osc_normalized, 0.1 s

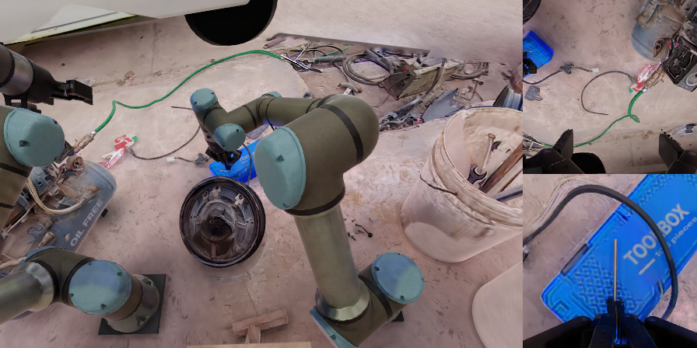R 450 79 152, -6 -12 -99, -29 -95 13, 3. L 373 399 562, 50 -1 -86, 1 100 0, 88. Camera -180 -44 1085, 54 1 -84, -2 -100 -2

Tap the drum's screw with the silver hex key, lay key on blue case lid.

[0.000, 0.000, 0.000, 0.000, 0.000, 0.000, 0.55, 0.000, 0.000, 0.000, 0.000, 0.000, 0.000, -1.00]
